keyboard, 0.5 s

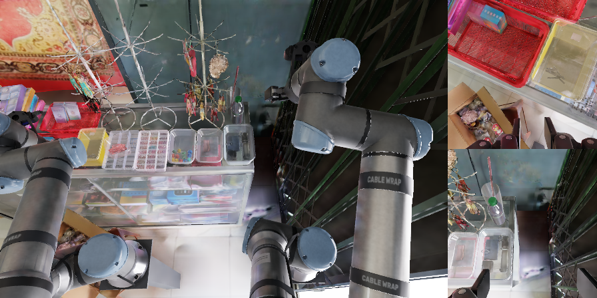R 188 556 502, -1 87 50, 100 0 3, 88. L -589 763 427, -15 95 26, 89 2 45, 28. Camera 985, 0 86 51, 100 0 0

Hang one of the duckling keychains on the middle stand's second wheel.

L> a37 f92 s108 k4 q12 l4
